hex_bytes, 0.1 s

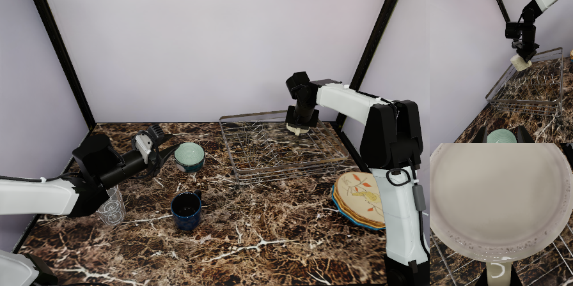R 317 537 726, 21 84 49, 94 -3 -34, 15. L -112 410 481, 76 -3 65, 59 44 -67, 31. Camera 667, 0 65 76, 100 0 0

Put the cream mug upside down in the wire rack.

7B480C84D7FC7F57FEFFF800800800800800800A76
